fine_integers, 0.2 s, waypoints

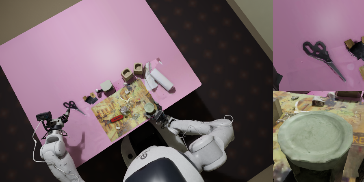R 291 -165 43, 93 38 -4, 38 -93 0, 116. L 565 335 232, 80 -25 -54, -28 -96 3, 120. Camera 316 -76 1202, 11 -7 -99, -53 -85 0
29138,-16466,4259,-20473,-3997,-19746,11571,56497,33458,23181,26045,-3573,14071,12020

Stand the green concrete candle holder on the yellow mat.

28898,-16539,4735,-20951,-5892,-17588,11648,56497,33458,23181,26045,-3573,14071,12020
